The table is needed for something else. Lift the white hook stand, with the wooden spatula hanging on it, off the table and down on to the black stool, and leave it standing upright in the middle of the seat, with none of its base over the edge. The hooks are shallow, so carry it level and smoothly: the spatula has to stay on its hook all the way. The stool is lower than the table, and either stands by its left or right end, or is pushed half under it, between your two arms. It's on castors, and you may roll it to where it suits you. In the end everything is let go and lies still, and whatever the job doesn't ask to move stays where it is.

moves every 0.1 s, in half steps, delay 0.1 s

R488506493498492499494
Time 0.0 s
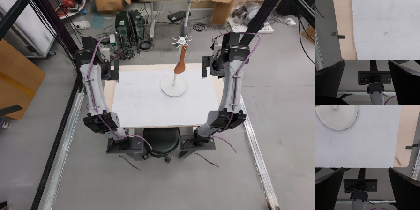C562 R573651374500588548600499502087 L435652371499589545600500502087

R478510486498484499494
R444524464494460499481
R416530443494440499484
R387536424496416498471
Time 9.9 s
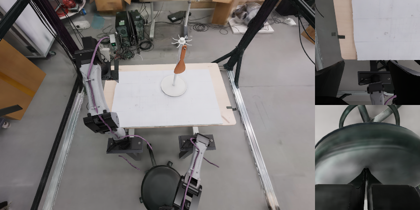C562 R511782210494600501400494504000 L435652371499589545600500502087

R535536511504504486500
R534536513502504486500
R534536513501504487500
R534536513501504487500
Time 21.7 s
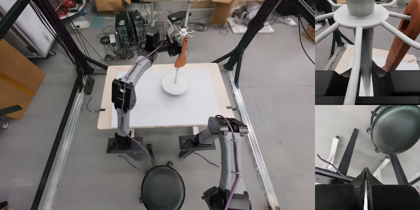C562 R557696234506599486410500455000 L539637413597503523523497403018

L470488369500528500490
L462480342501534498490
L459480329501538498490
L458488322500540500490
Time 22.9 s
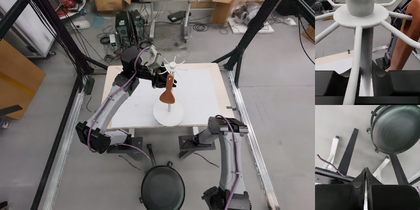C562 R557696234506599486410500455000 L519621332594501466466503406018

L479538349490546507490
L483538355490544509490
L486540358486544511490
L493544362488544512490
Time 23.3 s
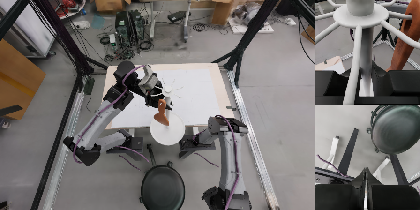C562 R557696234506599486410500455000 L514619306583500445445506417018

L499544367487542514490
L508548372488538517490
L517548376490534518490
L527550379492530518490
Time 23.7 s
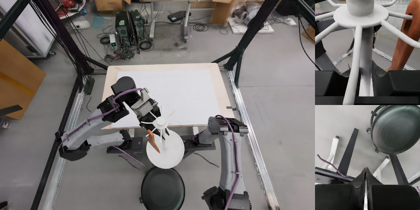C562 R557696234506599486410500455000 L507618274558499418419506442018

L537552376495528517490
L545560373498526519490
L551570369500526520490
L552596370503524519490
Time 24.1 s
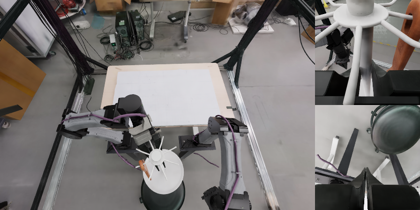C562 R557696234506599486410500455000 L505619252536498407407504464018

L548618370505524518490
L542656389507518518490
L535686406509514519490
L529708438511506520490
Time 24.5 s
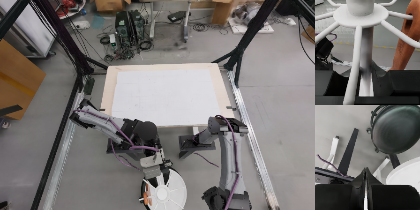C562 R557696234506599486410500455000 L507632233520496402402505480018

L523716462511502520490
L517718481512498518490
L511718490510498517490
L506708496512498518490
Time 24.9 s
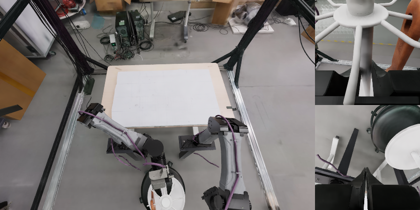C562 R557696234506599486410500455000 L510662228517496402402505483018

L501698498512498518490
L495674502512498518490
L491652505512498518490
L489618506511498516490
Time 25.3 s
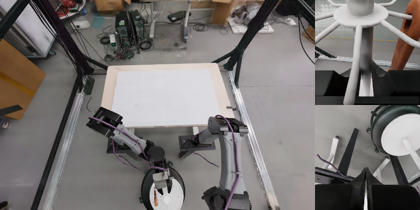C562 R557696234506599486410500455000 L511680227517498402402503483018

L486596507509498515490
L483572508510498513490
L483560508510498513490
L483556508510498513490
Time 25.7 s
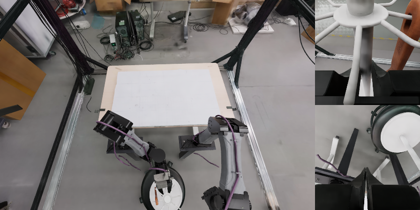C562 R557696234506599486410500455000 L511685227517498402402503482018

L483556508508498512490
L483556508508498512490
L483556508510498513490
L484548506510498513490
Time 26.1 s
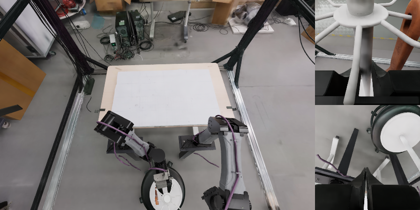C562 R557696234506599486410500455000 L511688228518500402402501482018

L488530503505500509490
L496512500
hold
hold
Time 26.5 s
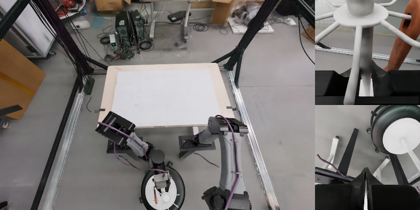C562 R557696234506599486410500455000 L509692228518503402402497481018

hold
hold
hold
hold
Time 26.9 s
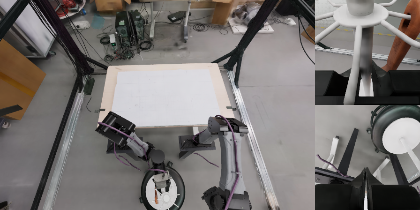C562 R557696234506599486410500455000 L509692228519503402402498481018

L502504501
L504510500
L508524501
L512536503
L509540504
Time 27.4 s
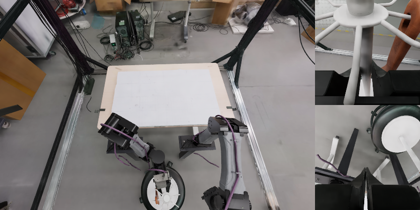C562 R557696234506599486410500455000 L511695228519502402402499481018

L505538504
L502530505
L499526506
L498522505
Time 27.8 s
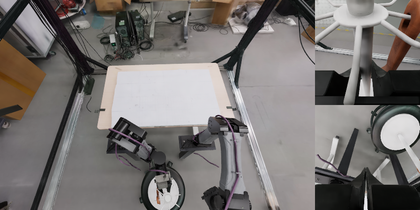C562 R557696234506599486410500455000 L512699227519502402402499481018

L495520507
L497518507503500503520
L497516507503500503520
L497516507504500506517
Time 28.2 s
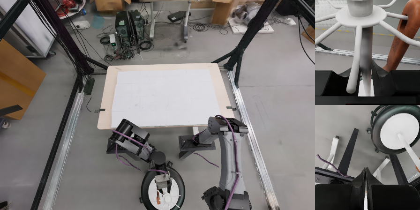C562 R557696234506599486410500455000 L511698227518500402402502482036

L497524507505500509500
L497524507505500509500
L497524507507500510500
L497524507507498510500
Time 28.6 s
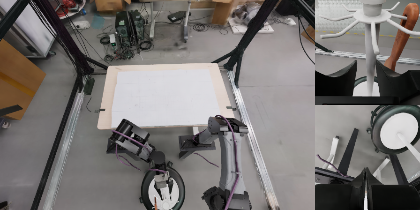C562 R557696234506599486410500455000 L511699227517500402402501483037

L497520507503498508500
L498512505
L498512505
L497510503
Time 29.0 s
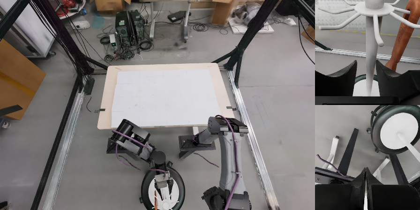C562 R557696234506599486410500455000 L511700228518501402402500482037

L497508501
L497506501
hold
hold
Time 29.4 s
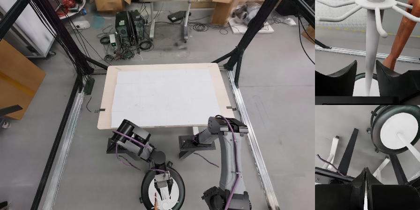C562 R557696234506599486410500455000 L511701228518502402402498482037

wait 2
L499498508
L496500518
L492498542
L485494559
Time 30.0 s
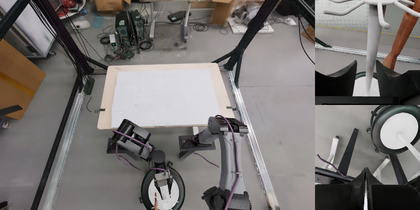C562 R557696234506599486410500455000 L512703233522504403403496478037

L479478574499506497500
L470460579499512493500
L465448581499514493500
L459446578499516493500
